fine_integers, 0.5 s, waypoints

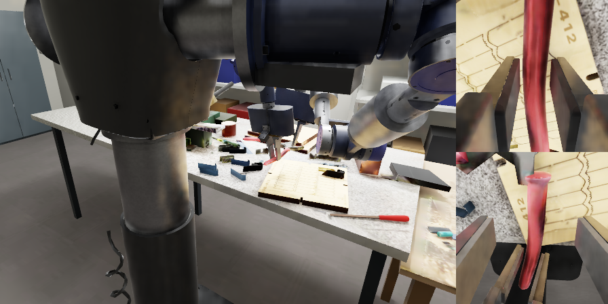R 458 -81 168, -16 11 -98, -5 -99 -10, 46. L 398 -69 129, 10 -16 -98, 21 97 -13, 18. Camera -393 -412 503, 76 51 -39, 56 -83 1
45757,-8146,16761,-30254,606,2505,4647,39834,-6923,12854,3134,29994,-2246,1755

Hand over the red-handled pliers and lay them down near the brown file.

44745,-8005,12539,-30447,874,1813,4582,39996,-6774,12861,3092,29985,-2161,0
